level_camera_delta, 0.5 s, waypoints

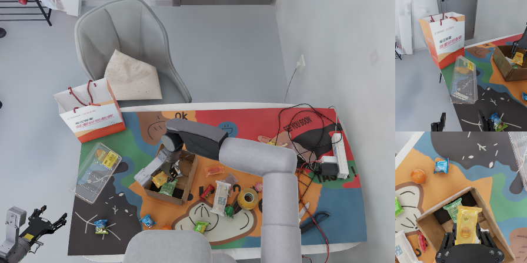R -111 1127 337, -19 97 -17, -68 -1 73, 38. L -471 1070 188, 26 60 75, 94 2 -35, 70. Camera 1237, 1 91 42, 100 -1 0

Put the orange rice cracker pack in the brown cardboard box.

R501528499500500500498
